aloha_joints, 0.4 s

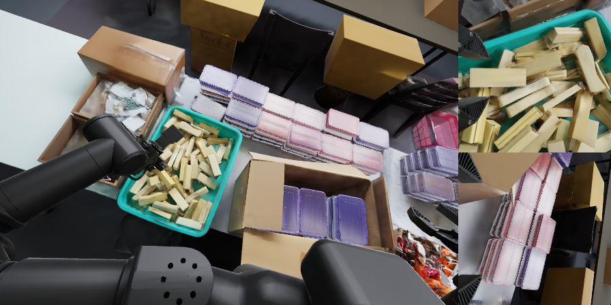R joints 10 -34 -49 -145 14 83 88, 369 -442 361, 75 28 -60, 37 -93 1, 108. L joints -71 104 -81 -134 87 65 17, 285 445 166, 28 9 -96, -44 -87 -21, 53. Camera 100 232 916, 37 -5 -93, 28 -95 16
[-1.233, 1.810, -1.418, -2.332, 1.526, 1.131, 0.293, 0.49, 0.174, -0.601, -0.862, -2.530, 0.238, 1.456, 1.531, 1.00]

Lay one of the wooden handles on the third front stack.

[-1.188, 1.776, -1.481, -2.285, 1.445, 1.048, 0.279, 0.49, 0.174, -0.601, -0.862, -2.530, 0.238, 1.456, 1.531, 1.00]
